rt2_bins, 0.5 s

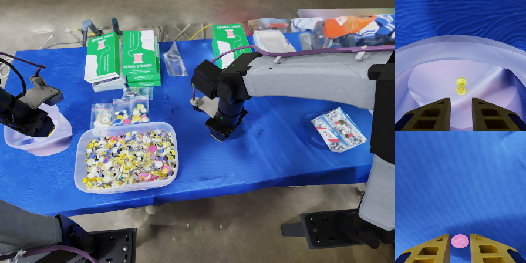R 275 -34 12, -1 -1 -100, 70 -71 0, 13. L 300 449 46, 9 -5 -99, -50 -87 0, 14. Camera 16 84 552, 44 -7 -89, -8 -100 4

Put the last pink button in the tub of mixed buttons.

0 120 153 169 139 124 141 255 128 128 144 128 129 129 212
